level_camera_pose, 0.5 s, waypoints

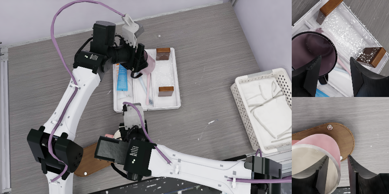R -47 671 46, -7 86 51, 99 1 13, 30. L -27 644 331, 71 57 41, 66 -34 -67, 48. Camera 774, -2 96 28, 100 2 0
R488668261493586551599501513030 L493661333571557541566466433048

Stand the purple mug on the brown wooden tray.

R489660261494587550599499513032 L499668333571558540566467433048
